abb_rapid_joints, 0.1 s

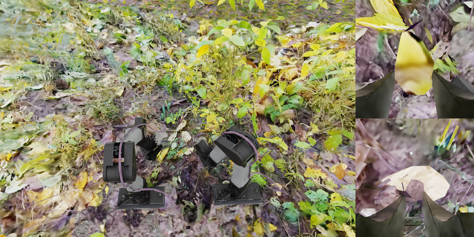R joints 39 105 19 18 14 12, 200 -114 272, 45 5 -89, 38 -92 13, 20. L joints -1 87 42 -44 24 57, 205 186 380, 0 -41 -91, -85 -48 21, 48. Camera -177 37 1361, 53 0 -85, -4 -100 -3
T_ROB_R: MoveAbsJ [38.6,104.5,19.4,18.0,13.7,11.6], vmax, fine, tool0;
T_ROB_R: g_MoveTo 20.1;
T_ROB_L: MoveAbsJ [-0.8,87.1,41.9,-44.2,24.1,57.5], vmax, fine, tool0;
T_ROB_L: g_MoveTo 47.7;

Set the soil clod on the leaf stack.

T_ROB_R: MoveAbsJ [38.7,103.2,19.2,18.0,13.6,11.7], vmax, fine, tool0;
T_ROB_R: g_MoveTo 17.0;
T_ROB_L: g_MoveTo 44.1;
